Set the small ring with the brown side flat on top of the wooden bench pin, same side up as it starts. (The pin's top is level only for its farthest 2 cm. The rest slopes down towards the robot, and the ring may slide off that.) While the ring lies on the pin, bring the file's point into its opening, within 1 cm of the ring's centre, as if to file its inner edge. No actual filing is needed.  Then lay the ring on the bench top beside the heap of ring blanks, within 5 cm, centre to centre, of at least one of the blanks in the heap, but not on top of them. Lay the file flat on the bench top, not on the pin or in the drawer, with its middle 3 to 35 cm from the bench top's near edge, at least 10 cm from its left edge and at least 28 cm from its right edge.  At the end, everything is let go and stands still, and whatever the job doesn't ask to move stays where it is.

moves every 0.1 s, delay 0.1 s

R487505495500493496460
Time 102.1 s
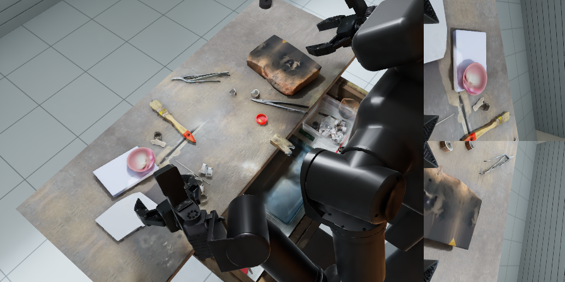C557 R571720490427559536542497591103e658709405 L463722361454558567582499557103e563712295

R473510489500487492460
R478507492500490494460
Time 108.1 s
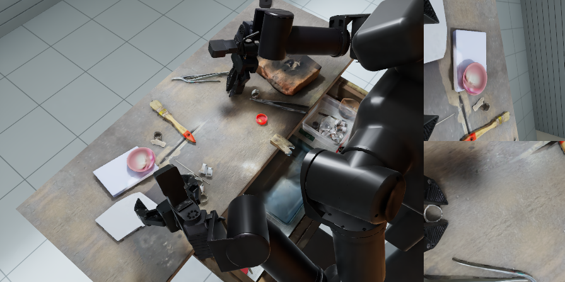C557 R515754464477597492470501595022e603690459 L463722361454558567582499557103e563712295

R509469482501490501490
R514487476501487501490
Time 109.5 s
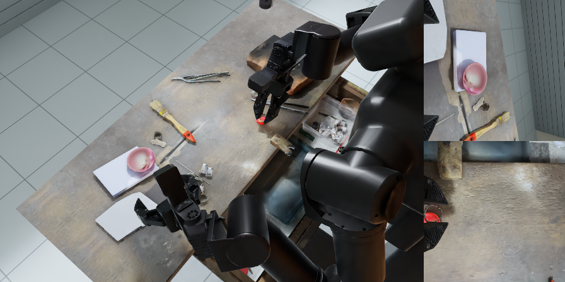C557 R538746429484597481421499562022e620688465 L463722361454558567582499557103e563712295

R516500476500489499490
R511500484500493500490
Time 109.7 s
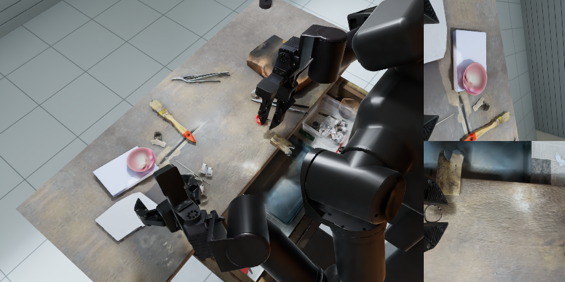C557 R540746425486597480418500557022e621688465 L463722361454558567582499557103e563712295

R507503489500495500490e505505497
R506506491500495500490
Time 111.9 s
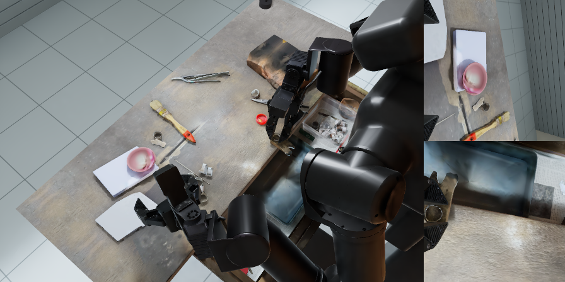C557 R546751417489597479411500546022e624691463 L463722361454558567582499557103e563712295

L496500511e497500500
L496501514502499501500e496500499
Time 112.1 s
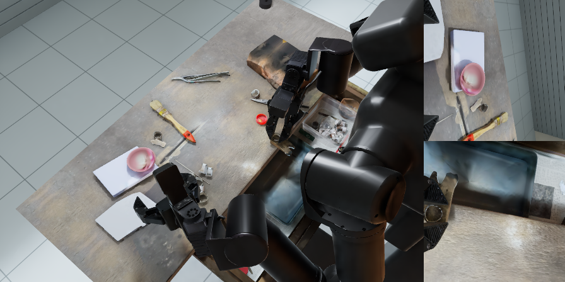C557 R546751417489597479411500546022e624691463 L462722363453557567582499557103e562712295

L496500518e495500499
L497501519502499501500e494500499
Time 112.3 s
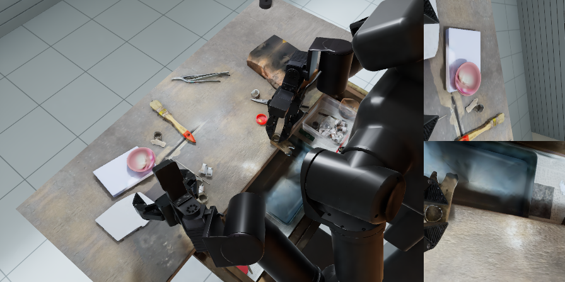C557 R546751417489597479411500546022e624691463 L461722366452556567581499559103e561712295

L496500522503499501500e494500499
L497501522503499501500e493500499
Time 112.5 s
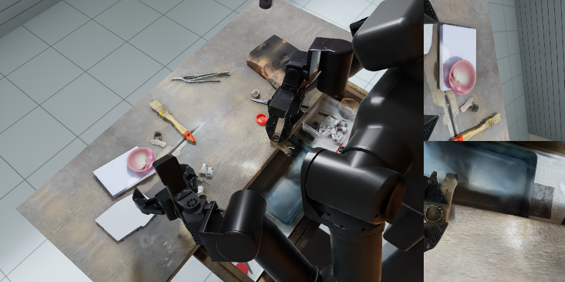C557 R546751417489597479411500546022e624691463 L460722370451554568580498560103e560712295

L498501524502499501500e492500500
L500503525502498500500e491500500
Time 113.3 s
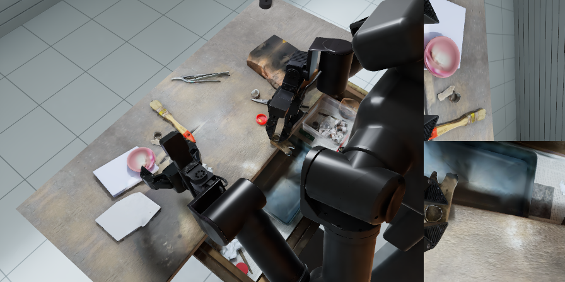C557 R546751417489597479411500546022e624691463 L462726389446553565574493567103e553712294

L512510516498497497500e489499499
L513511514498497496500e490499499
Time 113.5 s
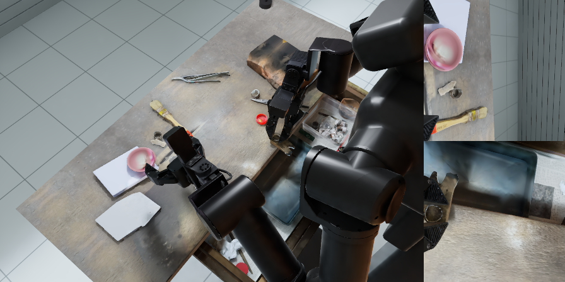C557 R546751417489597479411500546022e624691463 L464728391445555563572493569103e550712294

L515511511497497496500e490499499
L515512507496497496500e490499499
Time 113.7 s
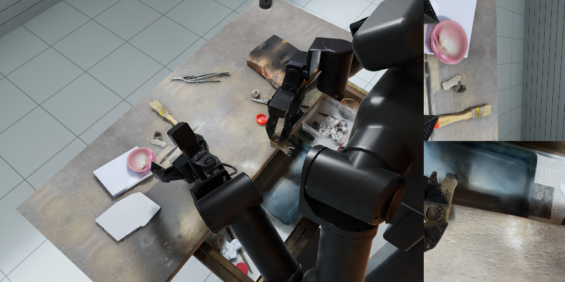C557 R546751417489597479411500546022e624691463 L467731393445558560569492572103e548712294

L516513506496497496500e490499499
L516513503495497496500e491499499
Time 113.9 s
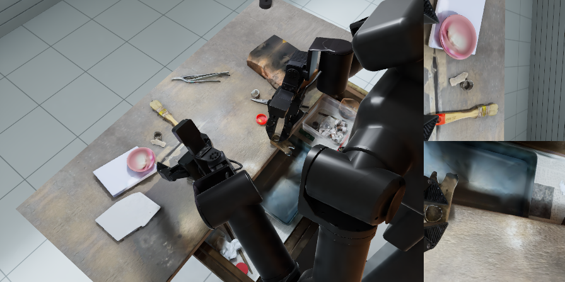C557 R546751417489597479411500546022e624691463 L470734394445562556567492574103e547712293

L517513501494498495500e491499500
L516512499494498496500e491499499
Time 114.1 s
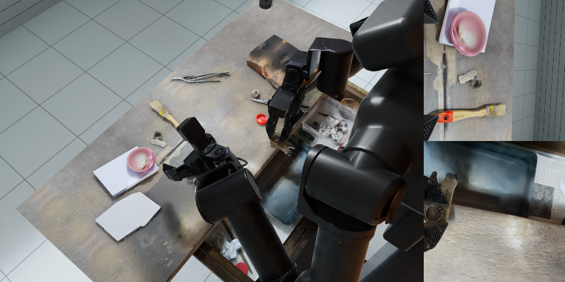C557 R546751417489597479411500546022e624691463 L474737394446566552565493576103e545711293

L515511497494499497500e492498498
L515511496494499497500e494498498
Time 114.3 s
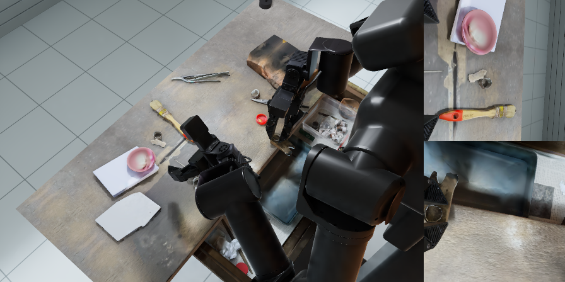C557 R546751417489597479411500546022e624691463 L477739394447569549564495577103e543711293

L512509494494499497500e494499499
L511508495495499497500e495499499
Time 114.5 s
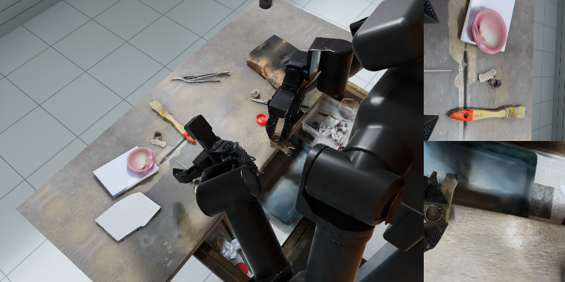C557 R546751417489597479411500546022e624691463 L480741392448573545563497578103e542711293

L509506495496499498500e496499499
L508505496497500499500e497499499
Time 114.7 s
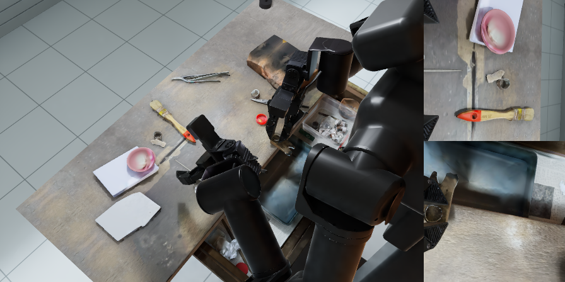C557 R546751417489597479411500546022e624691463 L481742391449575542562499578103e541711293

L506504497497500499500e497499499
L504503498e498500500
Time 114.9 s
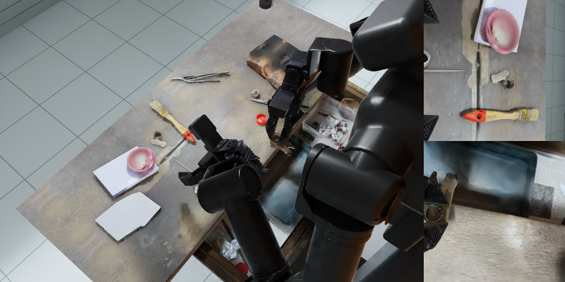C557 R546751417489597479411500546022e624691463 L483743390449576540562500578103e541710293

Le499500500
hold
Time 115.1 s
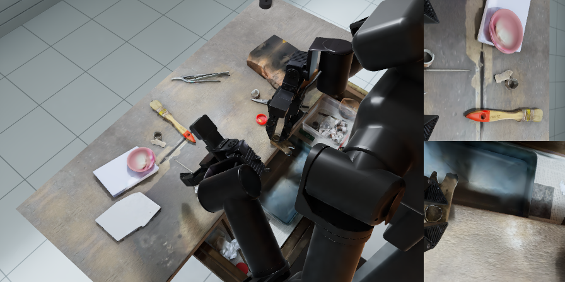C557 R546751417489597479411500546022e624691463 L483743390449576540562500578103e541710293

hold
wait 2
L499502502500500500460
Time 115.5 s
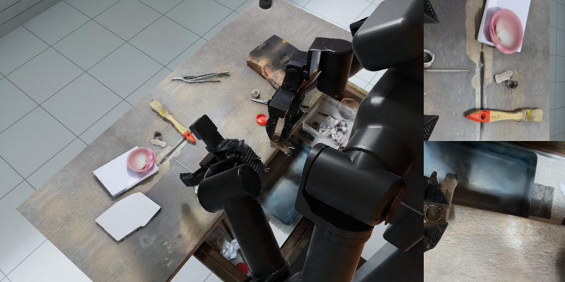C557 R546751417489597479411500546022e624691463 L483743390449576540562500578103e540710293

L498503503501500500460
L497504502501500501460
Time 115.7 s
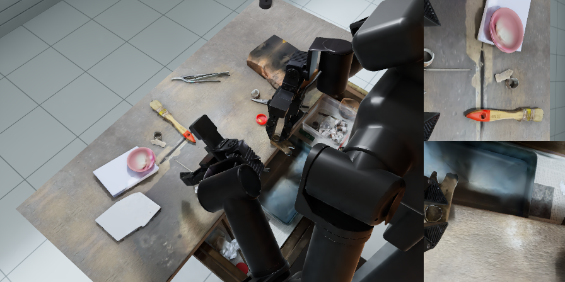C557 R546751417489597478411500546022e624691463 L483744391450576541562499578082e540710292

L498504500500500501460
L499505500499500500460
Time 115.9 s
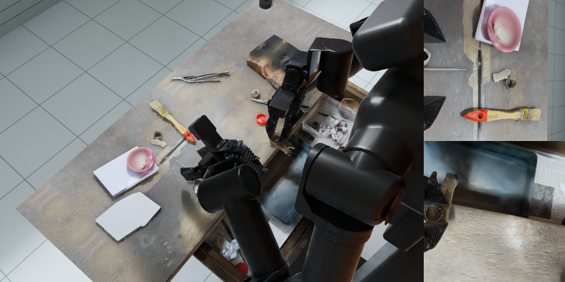C557 R546751417489597478411500546022e624691463 L482744391449576541562499578056e540710292

L497505501500499501462
L496504502500499501475
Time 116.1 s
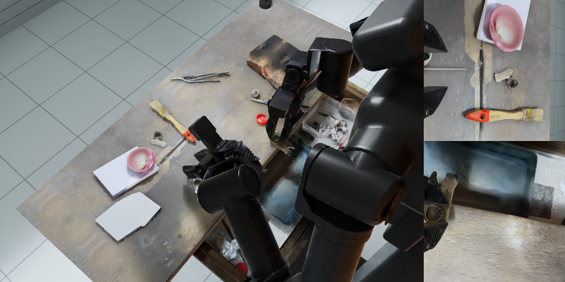C557 R546751417489597478411500546022e624691463 L481745391449575541562500579030e540710292

L499504501500500500488
L498504501
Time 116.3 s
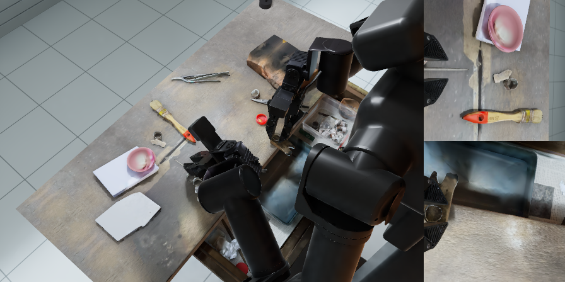C557 R546751417489597478411500546022e624691463 L481746392449576541562499578019e540710292

L497504501
L497505501
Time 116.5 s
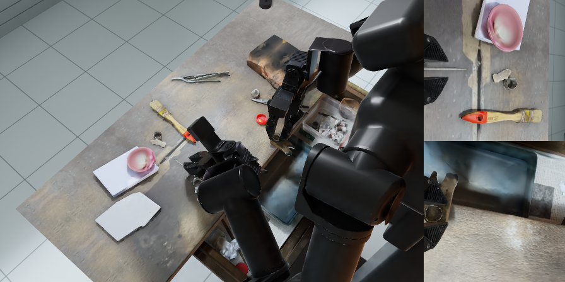C557 R546751417489597478411500546022e624691463 L481747392449576541562499578018e540710292

L497503501
L497503501500500502500
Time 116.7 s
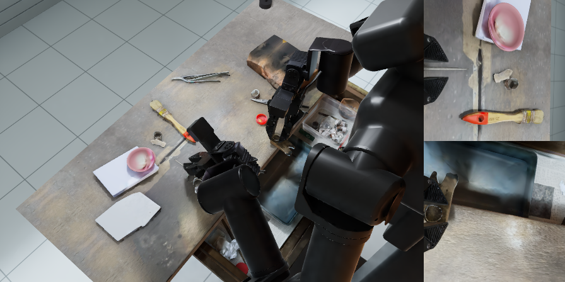C557 R546751417489597478411500546022e624691463 L481748392449576541562499578018e540710292

L497504502
L498506501
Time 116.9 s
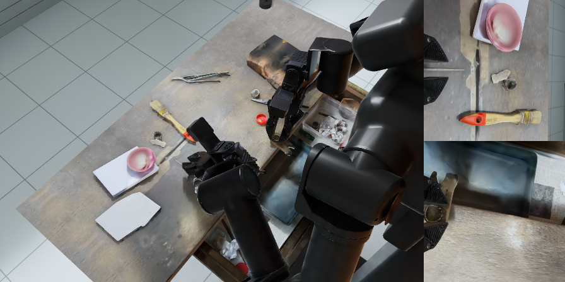C557 R546751417489597478411500546022e624691463 L480748393448575541562500578018e540710292

L498504501
L497503501
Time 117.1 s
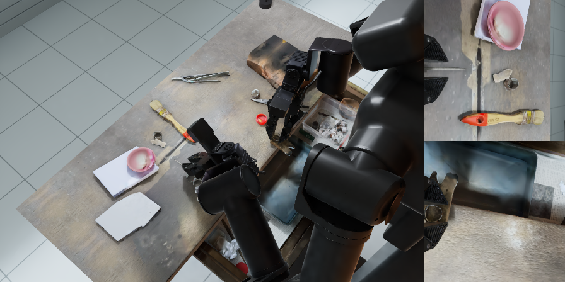C557 R546751417489597478411500546022e624691463 L480749393448575541562500578018e539710292

L497504502501500501500
L496504502
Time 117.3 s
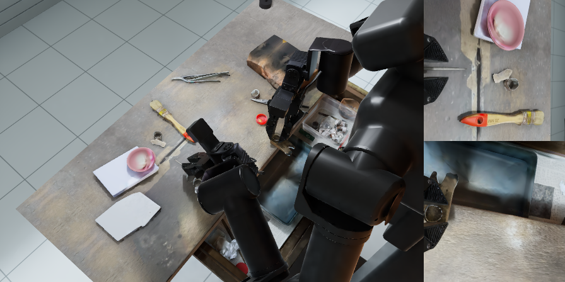C557 R546751417489597478411500546022e624691463 L479750394448574542562499578018e539710292

L498504500
L498504501
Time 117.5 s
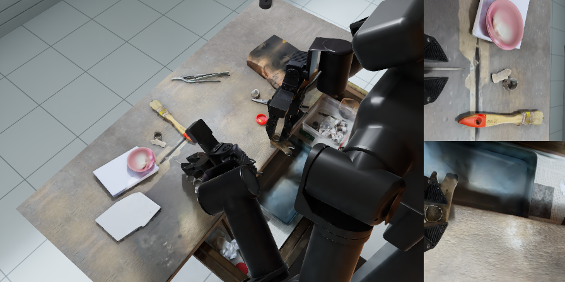C557 R546751417489597478411500546022e624691463 L479751394448574542562499578018e539710292

L497504501
L497505501500500501500
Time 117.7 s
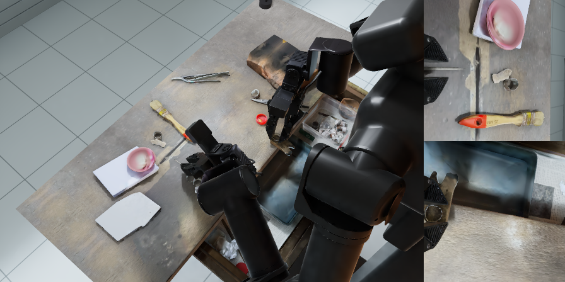C557 R546751417489597478411500546022e624691463 L478752394448574542562499578018e539710292

L497505501
L498506501
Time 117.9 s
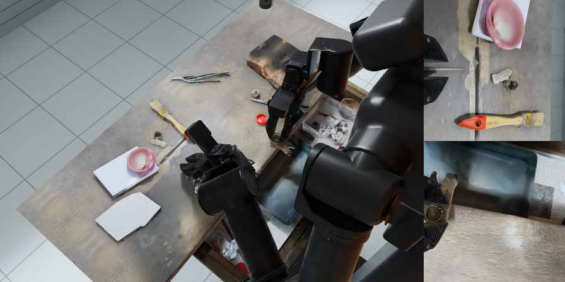C557 R546751417489597478411500546022e624691463 L478752395447574542562499578018e539710292

L499505500
L499504500
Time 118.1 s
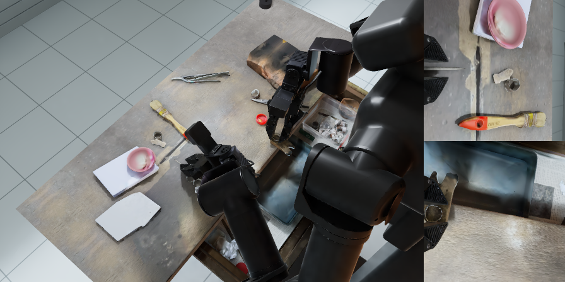C557 R546751417489597478411500546022e624691463 L478753395447574542562499578018e539710292

L499505499
L500506499
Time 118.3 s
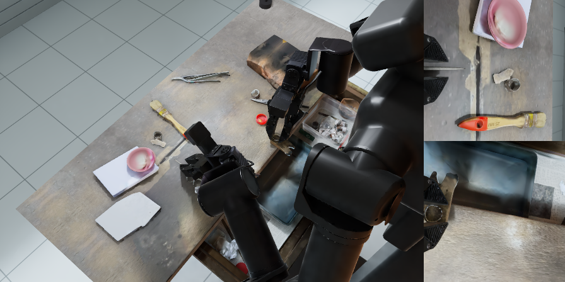C557 R546751417489597478411500546022e624691463 L477754395447573543562499578018e539710292

L501507498
L500500500500500500500
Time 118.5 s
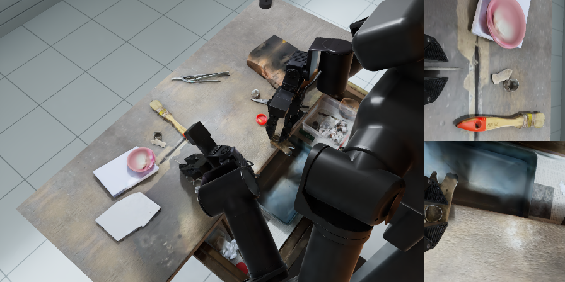C557 R546751417489597478411500546022e624691463 L477754395447573543562499578018e539710291

L500500500
hold
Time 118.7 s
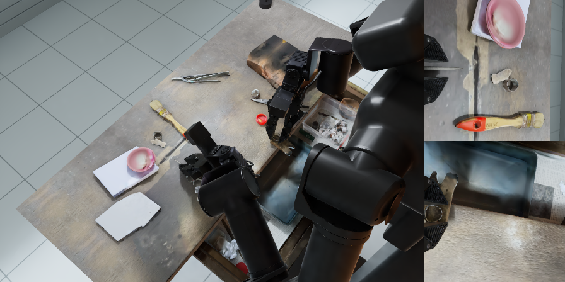C557 R546751417489597478411500546022e624691463 L477754395447573543562499578018e539710291

hold
hold
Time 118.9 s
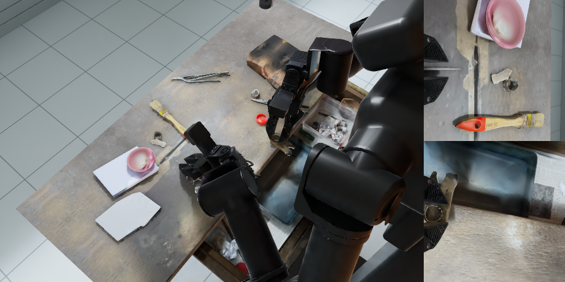C557 R546751417489597478411500546022e624691463 L477754395447573543562499578018e539710292

R501500499500500500521 L501501500500500500482
R501500499500500500520 L500501500500500500482
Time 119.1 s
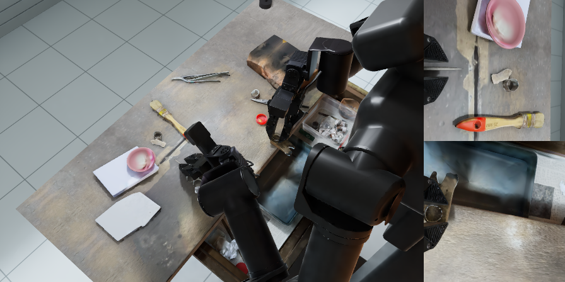C557 R546751417489597478411500546025e624691463 L477754395447573543562499578011e539710292

R500499500500500500516 L501501500500500500489
R498498501500500501506
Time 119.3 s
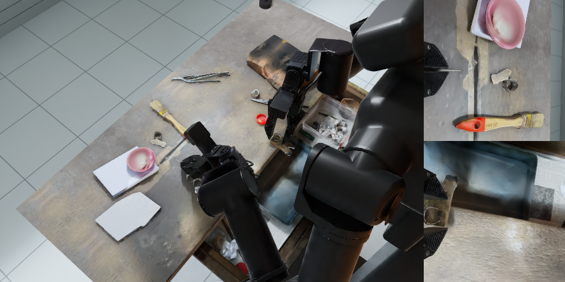C557 R546752416489597478411500545039e624691463 L477754395447573543562499578004e539710292

R498499501
R498499501
